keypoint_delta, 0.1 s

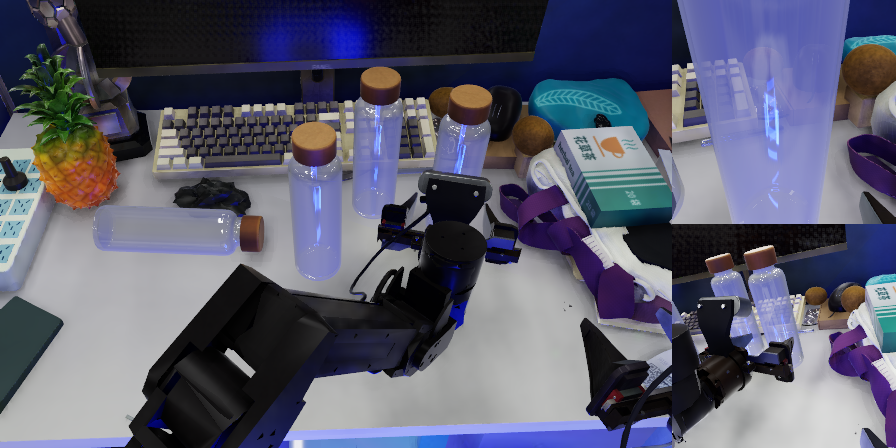R 268 459 307, -31 9 95, 93 22 29, 88. L 148 549 552, 22 13 97, 98 1 -22, 88. Camera 625, 0 72 69, 100 0 0

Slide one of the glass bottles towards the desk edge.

L507504532502502499502501501
